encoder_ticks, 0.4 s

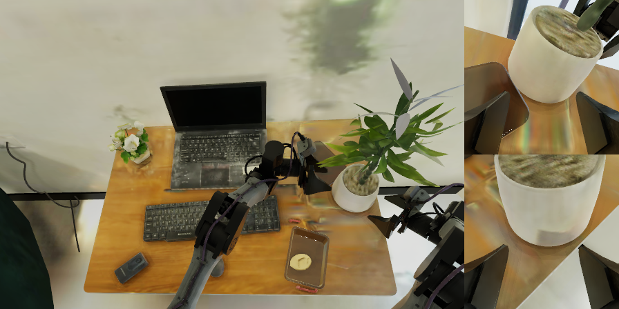R joints -40 123 70 -30 -78 -81, 386 -346 49, 65 73 -21, 75 -67 -3, 83. L joints -27 155 111 38 63 -16, 475 -190 66, -1 -100 -5, -93 -1 36, 80. Camera -1 -3 1019, 50 10 -86, 6 -99 -8
1597,3442,2844,1702,1166,1127,83,1736,3806,3307,2481,2764,1863,80

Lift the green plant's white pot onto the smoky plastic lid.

1607,3450,2865,1714,1154,1130,84,1735,3863,3408,2474,2879,1993,87
